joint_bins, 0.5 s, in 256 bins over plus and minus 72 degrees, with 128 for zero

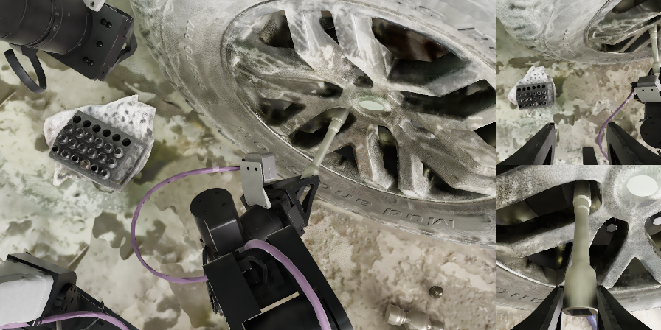R joints 58 137 53 51 67 -20, 353 42 327, 95 -21 -22, 3 -66 75, 21. L joints 12 74 91 -79 7 11, 275 269 632, 48 -1 -88, -2 -100 0, 35. Camera 68 -33 1138, 30 19 -93, 54 -84 0

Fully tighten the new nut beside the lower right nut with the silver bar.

121 110 117 131 95 184 0 128 128 128 128 128 128 101
